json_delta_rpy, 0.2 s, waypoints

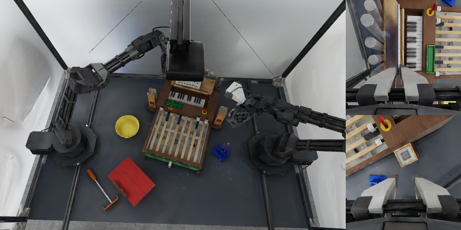R 125 -262 170, 23 29 -93, 78 -63 0, 26. L 306 -9 219, -17 -41 -89, -97 24 7, 2. Camera -283 6 998, 43 0 -90, 4 -100 2

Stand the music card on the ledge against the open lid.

{"right": {"position": {"x": 0.0, "y": 0.0, "z": 0.1}, "rotation": {"roll": 0.0, "pitch": 0.0, "yaw": -0.1}}, "left": {"position": {"x": 2.1, "y": -0.7, "z": -11.1}, "rotation": {"roll": 0.9, "pitch": 1.5, "yaw": 0.0}, "grip": 0.00}}
